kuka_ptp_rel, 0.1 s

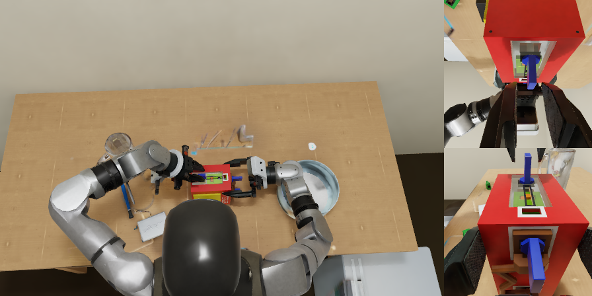R joints -33 -34 27 33 37 -17 78, 259 -47 116, 0 99 -13, 100 0 -2, 72. L joints -97 63 -88 -13 112 -31 38, 260 18 167, -2 -63 -78, 100 0 -2, 21. Camera -42 -15 1046, 39 -3 -92, -4 -100 1

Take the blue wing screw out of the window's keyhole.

R: GRIP(31.8)
L: PTP_REL {A1 -0.11, A2 -0.24, A3 -1.24, A4 0.35, A5 -0.01, A6 1.10, A7 -0.39}
L: GRIP(19.9)
